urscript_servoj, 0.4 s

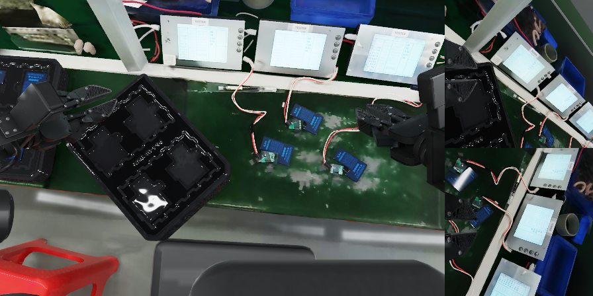R joints -2 -38 -10 -137 -93 88 -40, 394 -199 193, 55 31 -77, 46 -89 -3, 17. L joints 29 35 26 -140 -3 37 -59, 375 290 202, 59 -48 -65, -77 -58 -27, 17. Camera 148 54 844, 23 2 -97, 8 -100 0
servoj([-0.0296, -0.6557, -0.1726, -2.3852, -1.6147, 1.5278, -0.6945]) # right
rq_move(216) # right
servoj([0.5136, 0.6151, 0.4562, -2.4403, -0.0478, 0.6418, -1.0214]) # left
rq_move(215) # left

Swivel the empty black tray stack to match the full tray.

servoj([-0.2067, -0.8150, 0.1759, -2.3273, -2.0007, 1.3566, -1.0599]) # right
rq_move(217) # right
servoj([0.4653, 0.7971, 0.3862, -2.3174, -0.0705, 0.3932, -1.1022]) # left
rq_move(216) # left
